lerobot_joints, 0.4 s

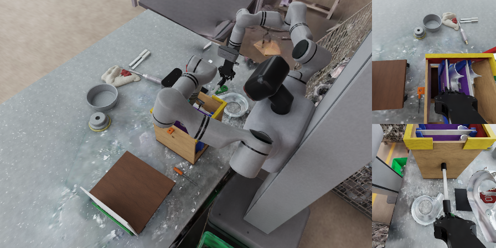R joints 36 59 -115 -87 -84 -82 118, 315 -266 142, 1 26 -97, 100 -4 0, 5. L joints -90 -68 140 100 88 82 -263, 331 83 224, 22 -1 -98, -5 -100 0, 4. Camera -27 595 1090, 31 -46 -83, -83 -56 0
{"right_j1.pos": 36.4, "right_j2.pos": 59.2, "right_j3.pos": -115.4, "right_j4.pos": -87.3, "right_j5.pos": -84.0, "right_j6.pos": -82.0, "right_j7.pos": 118.2, "right_grip.pos": 8, "left_j1.pos": -90.4, "left_j2.pos": -68.3, "left_j3.pos": 140.0, "left_j4.pos": 100.0, "left_j5.pos": 87.7, "left_j6.pos": 82.5, "left_j7.pos": -263.1, "left_grip.pos": 6}

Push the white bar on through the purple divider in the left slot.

{"right_j1.pos": 36.4, "right_j2.pos": 59.2, "right_j3.pos": -115.4, "right_j4.pos": -87.3, "right_j5.pos": -84.0, "right_j6.pos": -82.0, "right_j7.pos": 118.2, "right_grip.pos": 8, "left_j1.pos": -88.3, "left_j2.pos": -70.1, "left_j3.pos": 139.4, "left_j4.pos": 100.6, "left_j5.pos": 90.4, "left_j6.pos": 82.8, "left_j7.pos": -263.9, "left_grip.pos": 0}
